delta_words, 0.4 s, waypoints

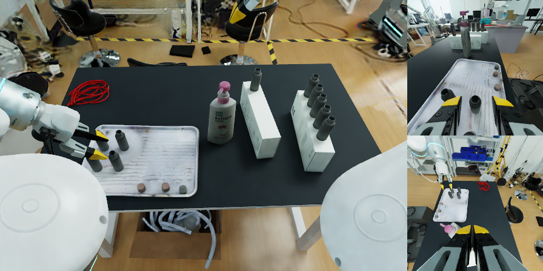R 83 356 701, -57 82 -1, -3 0 100, 0. L -290 631 464, 69 72 13, 19 0 -98, 56. Camera 757, 0 78 63, 100 -1 0

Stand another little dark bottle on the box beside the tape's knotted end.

R right 0 tipaway 0 L left 9 down 3 near 1 ccw 1 open 1
